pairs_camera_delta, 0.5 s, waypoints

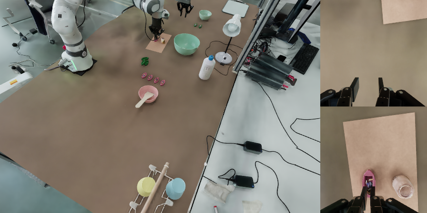R -34 -573 1425, -6 57 82, 91 37 -19, 11. L 198 -776 1464, -6 57 82, -90 -39 20, 37. Camera 883, 6 -57 -82

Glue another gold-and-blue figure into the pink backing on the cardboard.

R: position x=-2 y=+4 z=+8 rotation rx=+0.1 ry=-1.0 rz=-0.4 grip=-11 | L: rotation rx=+0.1 ry=+0.0 rz=+0.0 grip=-1
